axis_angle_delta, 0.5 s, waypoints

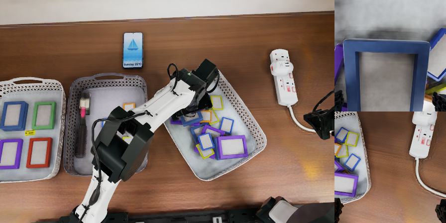R 241 -373 262, 53 23 -82, 25 -96 -11, 88. L 353 -55 45, 13 -8 -99, 26 -96 11, 83. Camera 16 28 905, 36 -1 -93, -4 -100 -1

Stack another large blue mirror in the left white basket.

right position: 0.0 0.0 0.0; rotation: -0.84 -0.17 -0.51 0.1
left position: -0.2 0.1 -0.5; rotation: 0.59 0.80 -0.07 1.0; gripper: 5.9
